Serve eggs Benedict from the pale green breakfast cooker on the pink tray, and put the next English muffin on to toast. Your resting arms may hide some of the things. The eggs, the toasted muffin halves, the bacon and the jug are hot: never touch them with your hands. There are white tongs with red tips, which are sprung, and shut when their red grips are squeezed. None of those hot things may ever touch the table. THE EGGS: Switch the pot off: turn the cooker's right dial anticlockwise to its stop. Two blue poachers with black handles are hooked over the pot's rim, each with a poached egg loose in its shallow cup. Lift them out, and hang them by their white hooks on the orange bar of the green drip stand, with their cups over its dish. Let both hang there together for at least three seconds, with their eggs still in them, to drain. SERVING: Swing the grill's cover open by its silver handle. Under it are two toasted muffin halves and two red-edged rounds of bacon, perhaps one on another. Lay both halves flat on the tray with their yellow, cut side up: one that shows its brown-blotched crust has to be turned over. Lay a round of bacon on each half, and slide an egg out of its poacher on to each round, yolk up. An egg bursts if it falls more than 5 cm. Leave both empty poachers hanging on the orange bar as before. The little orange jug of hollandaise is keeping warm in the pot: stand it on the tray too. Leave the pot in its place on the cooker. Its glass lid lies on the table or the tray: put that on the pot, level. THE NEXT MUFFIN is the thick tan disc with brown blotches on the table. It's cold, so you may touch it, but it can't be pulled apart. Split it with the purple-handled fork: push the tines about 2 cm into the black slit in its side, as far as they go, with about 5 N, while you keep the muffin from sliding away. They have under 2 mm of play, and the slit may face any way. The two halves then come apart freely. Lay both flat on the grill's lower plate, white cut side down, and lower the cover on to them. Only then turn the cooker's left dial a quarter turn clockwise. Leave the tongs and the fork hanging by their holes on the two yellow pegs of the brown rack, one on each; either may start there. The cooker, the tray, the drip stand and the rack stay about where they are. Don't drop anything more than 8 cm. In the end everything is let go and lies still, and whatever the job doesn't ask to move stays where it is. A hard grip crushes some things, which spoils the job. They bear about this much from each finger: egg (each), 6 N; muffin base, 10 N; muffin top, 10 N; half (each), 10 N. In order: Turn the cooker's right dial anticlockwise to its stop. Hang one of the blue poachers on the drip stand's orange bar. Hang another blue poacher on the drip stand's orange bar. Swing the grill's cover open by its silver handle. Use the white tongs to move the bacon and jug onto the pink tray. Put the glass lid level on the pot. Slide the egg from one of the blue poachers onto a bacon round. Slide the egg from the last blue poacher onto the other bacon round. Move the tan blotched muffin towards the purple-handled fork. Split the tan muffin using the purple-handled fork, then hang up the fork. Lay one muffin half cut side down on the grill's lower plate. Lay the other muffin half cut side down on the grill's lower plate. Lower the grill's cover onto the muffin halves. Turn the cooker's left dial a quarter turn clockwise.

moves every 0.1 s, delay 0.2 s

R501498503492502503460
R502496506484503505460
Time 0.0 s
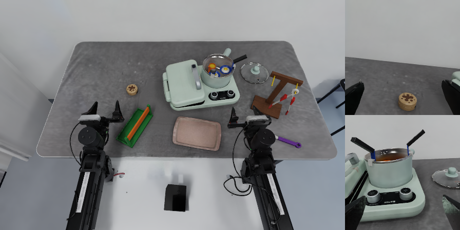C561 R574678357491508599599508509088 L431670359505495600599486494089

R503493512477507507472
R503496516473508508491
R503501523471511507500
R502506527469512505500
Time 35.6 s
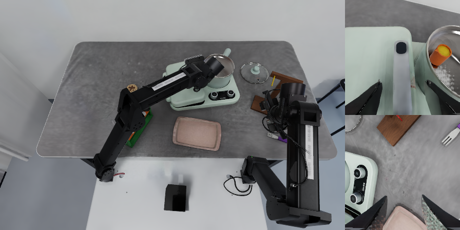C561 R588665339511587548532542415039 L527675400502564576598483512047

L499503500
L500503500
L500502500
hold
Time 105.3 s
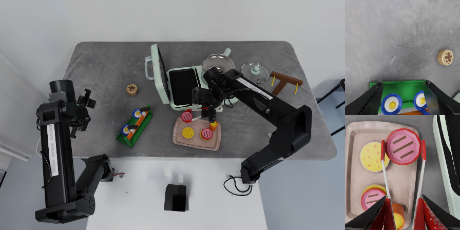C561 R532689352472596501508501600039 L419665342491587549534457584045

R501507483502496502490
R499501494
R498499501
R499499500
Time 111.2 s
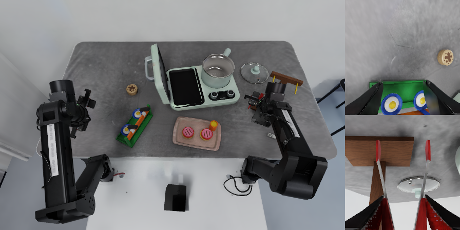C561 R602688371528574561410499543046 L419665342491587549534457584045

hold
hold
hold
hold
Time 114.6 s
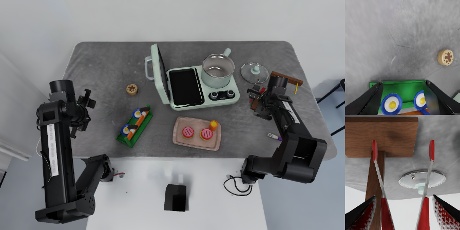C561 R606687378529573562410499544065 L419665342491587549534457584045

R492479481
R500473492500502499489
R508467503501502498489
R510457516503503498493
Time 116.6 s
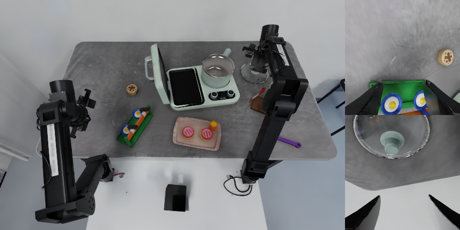C561 R607680431526579556409500542054 L419665342491587549534457584045

R518536502489493503500
R509521499493495502500
R501510499497497501500
R497503500
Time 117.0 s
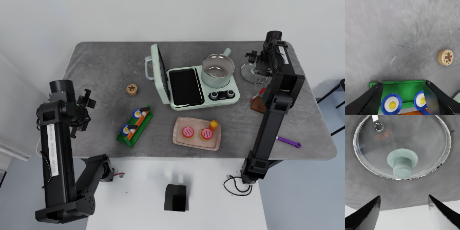C561 R616696434518586547407500537054 L419665342491587549534457584045

R497502501
R498502501
R498501501
hold
hold
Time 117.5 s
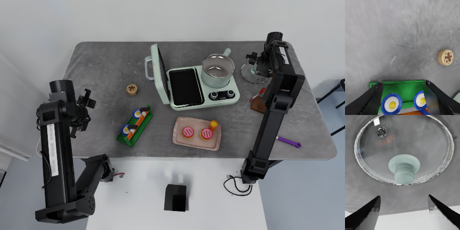C561 R615696434518586547407500536054 L419665342491587549534457584045

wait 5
R501509502
R502518504
R502522506
R503521506
R503516505
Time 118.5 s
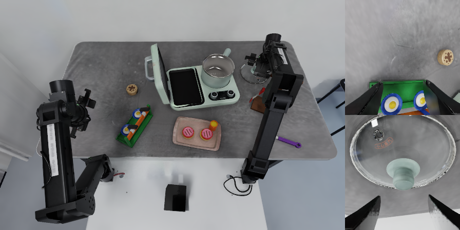C561 R615700435517587547406500535054 L419665342491587549534457584045

R503513505
R503512504
R503511503
R503507502
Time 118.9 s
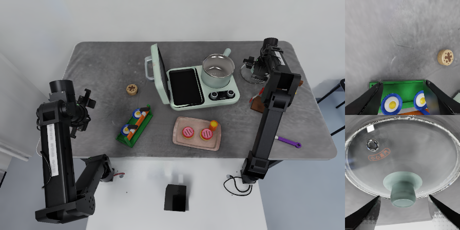C561 R615706436517587547406500535054 L419665342491587549534457584045

R502503501
R502501500500501500460
R502501500500501500460
R502501500500500500460
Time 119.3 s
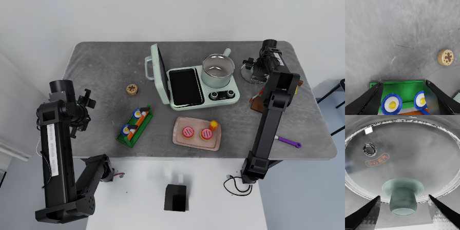C561 R616709437517587547406500535048 L419665342491587549534457584045

R501500500500500500471
R501500500500500500471
R501501500500500500471
R501493500
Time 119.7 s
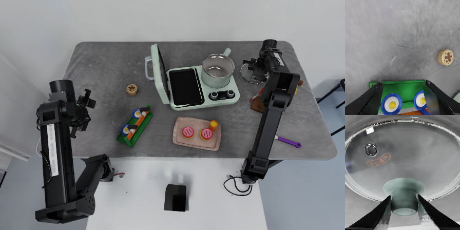C561 R616709437518587547406500535029 L419665342491587549534457584045

R500486500
R500478499
R500471501
R500468502
R500467502
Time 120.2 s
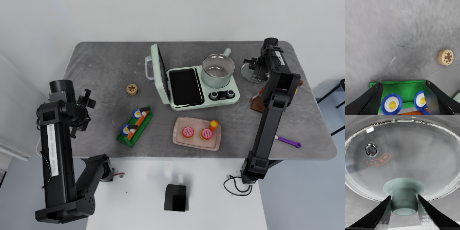C561 R616706436517588545406500535029 L419665342491587549534457584045

R493463496502506500490
R486459491502513500490
R477452482502514499490
R472446477502512499490
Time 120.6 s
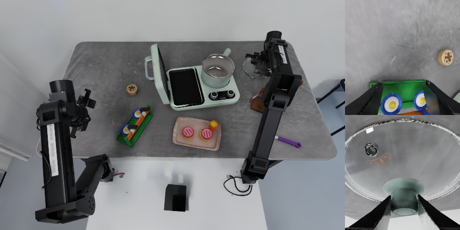C561 R614695435519588543409500541029 L419665342491587549534457584045

R470445470502506499490
R473449465501502499490
R468453463501495499490
R463457464502491499490
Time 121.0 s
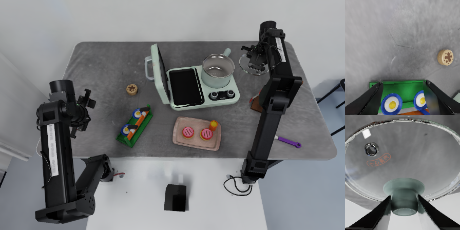C561 R604679427523588542412500548029 L419665342491587549534457584045

R454464470502487499490
R448469475502485499490
R442481489501483499490
R441489499501482499490
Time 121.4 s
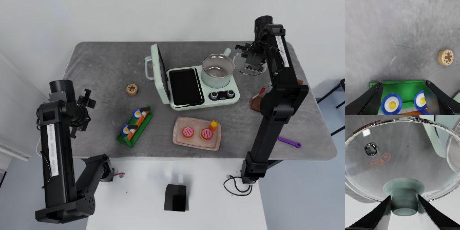C561 R586664414516587546406500534029 L419665342491587549534457584045

R445501512502482500490
R449509518502482500490
R459512519503485499490
R465510517504487500490
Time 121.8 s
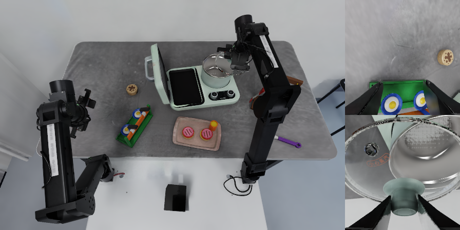C561 R565666416505588547401499512029 L419665342491587549534457584045

R481501511504493500490
R493496506503497500490
R500493502
R500491502503500499490
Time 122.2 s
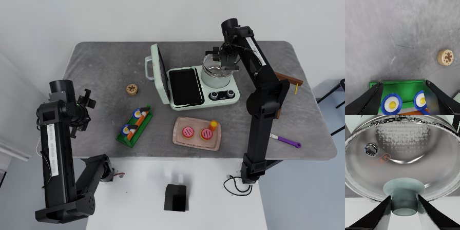C561 R556671420500588547400499501029 L419665342491587549534457584045

R500492502
R500492501
R500493501
R500494501
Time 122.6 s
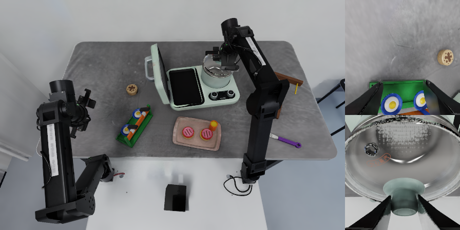C561 R556671420500588548400500501029 L419665342491587549534457584045

R500496501
R500498501
hold
hold
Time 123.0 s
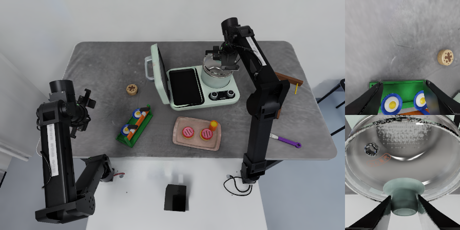C561 R556670421501587549400500501029 L419665342491587549534457584045

hold
R500506500
R499512500
R499515500
R499514501
R500508501
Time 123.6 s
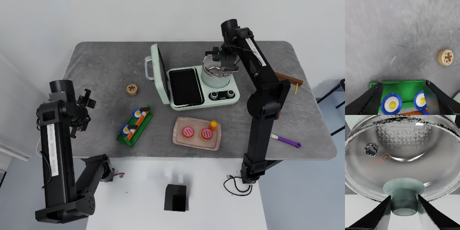C561 R556672421501587549400500501029 L419665342491587549534457584045

R500503500
R500502499500500501525
R500502499500500501525
R500502500499500501521
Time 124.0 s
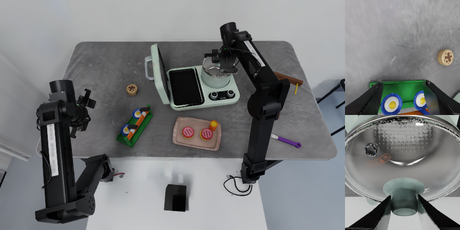C561 R556674421501587550400500501032 L419665342491587549534457584045

R501507497497500500500
R501508497497500500500
R500506498
R500504499
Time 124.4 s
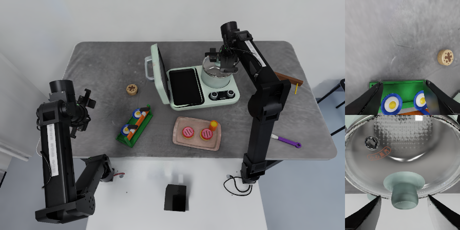C561 R556673421500586551400500501053 L419665342491587549534457584045

R500502499
hold
hold
hold
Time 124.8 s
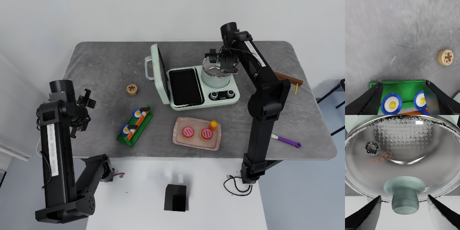C561 R556674421500586550400500501053 L419665342491587549534457584045

hold
R500490496
R500480493
R500473491
R500472490
R490485480497503505487
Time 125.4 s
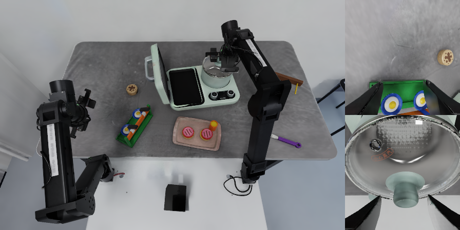C561 R556670420500587550400500501053 L419665342491587549534457584045

R481497470493506511487
R472503458489511516491
R469503452487514520500
R468501448485517521500
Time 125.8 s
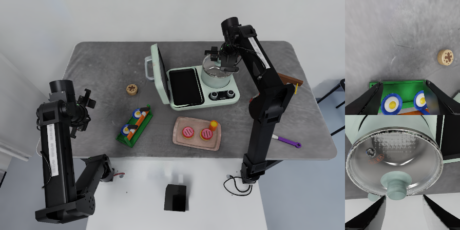C561 R552666412496589545400492506041 L419665342491587549534457584045

R468499448483518522500
R468499450482519522500
R469498451483520523500
R467497453484521523500
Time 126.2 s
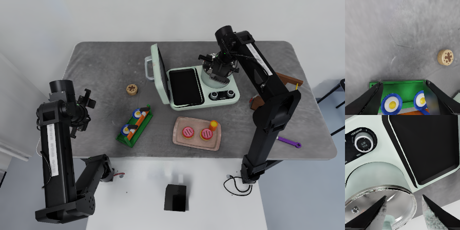C561 R540667393480593531408471528040 L419665342491587549534457584045

R465496455485522523500
R463496459486523522500
R462496461487524522500
R460495464487524522500
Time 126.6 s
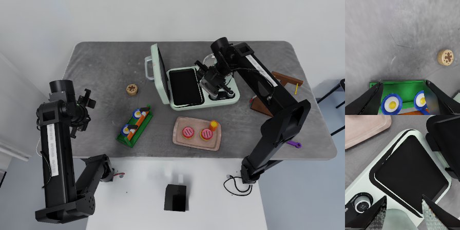C561 R527668373461590519432458559040 L419665342491587549534457584045

R459495467487525522500
R458495469487525522500
R458495471488525521500
R457495473488525522500
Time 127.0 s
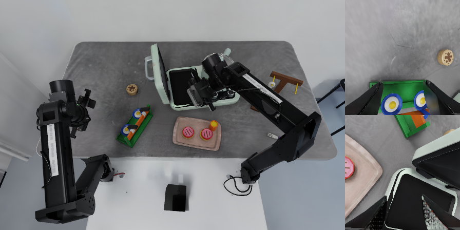C561 R514668361448583519459456579040 L419665342491587549534457584045

R456496476488525522500
R454496477487524524500
R452495478487524525500
R449495478487524526500
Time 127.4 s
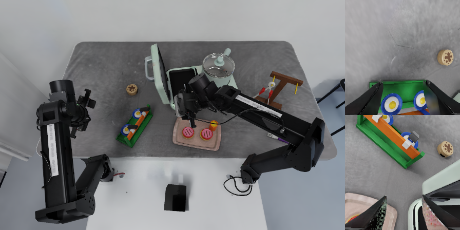C561 R497671347434571524497465594040 L419665342491587549534457584045

R447496479488524527500
R447499480488522526500
R447499481488521526500
R454497485490517522500
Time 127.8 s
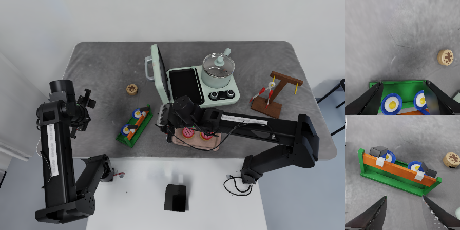C561 R480675338426559532525480595040 L419665342491587549534457584045

R462496488492514519500
R478493496496509513500
R490489501499505509500
R497487504500503506500
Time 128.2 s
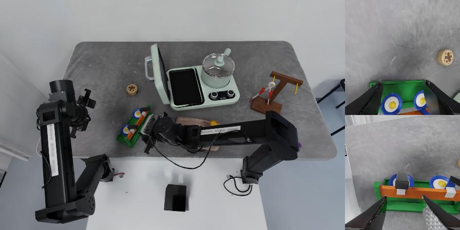C561 R465679332421548539544497590040 L419665342491587549534457584045

R498489503500502504500
R498491502500502503500
R498491502501501503500
R499493502
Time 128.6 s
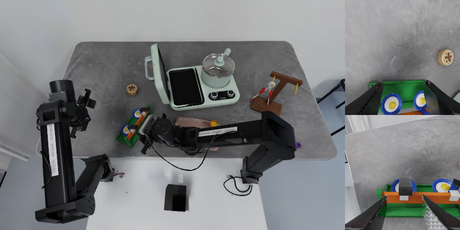C561 R464678332421545541546500589040 L419665342491587549534457584045

R499495501
R500497500
hold
hold
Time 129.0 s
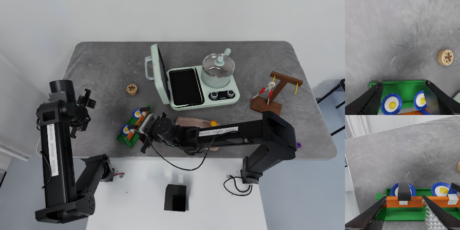C561 R463676332420543542547501588040 L419665342491587549534457584045

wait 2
R493507503
R487513506
R485516508
R485512507
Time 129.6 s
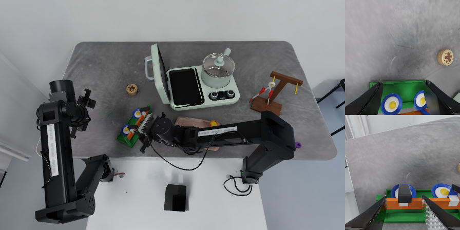C561 R461678333420543542547501588040 L419665342491587549534457584045

R486507506
R487506505
R492504503
R497502500
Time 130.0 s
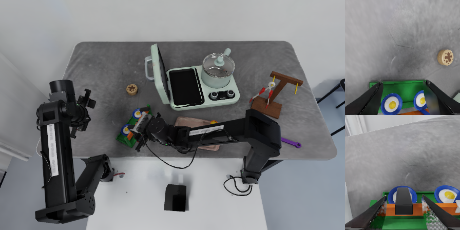C561 R456682336420543543547501588040 L419665342491587549534457584045

R499500499500499500460
R499500499500499500460
R499500499500499500474
R499500499500499500484
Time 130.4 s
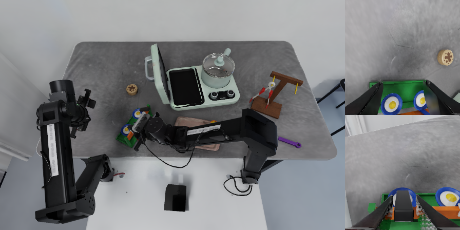C561 R456683337420543543547501588021 L419665342491587549534457584045

R499500499500499500484
R499500499500499500484
R499494500
R498487500
R497480501
R496474502
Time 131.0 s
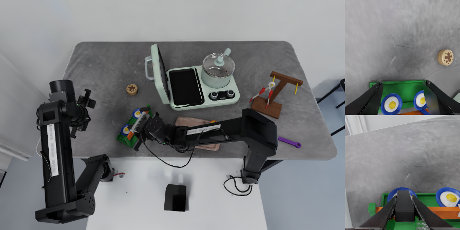C561 R456683337421544542547500588017 L419665342491587549534457584045

R493465503501500503490
R491459504501501504490
R494465504
R497476503
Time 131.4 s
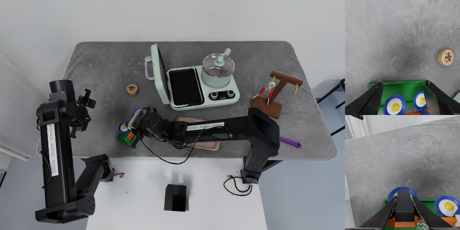C561 R454674337420544541546501589017 L419665342491587549534457584045

R514487500500502499490
R530495498500504499490
R546500497499506499490
R553502496499507499490
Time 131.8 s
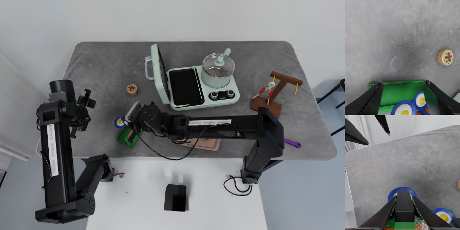C561 R455665337420543542547501589017 L419665342491587549534457584045

R557503496499507499490
R559505497499508499490
R560509498499509498490
R560512500498510498490
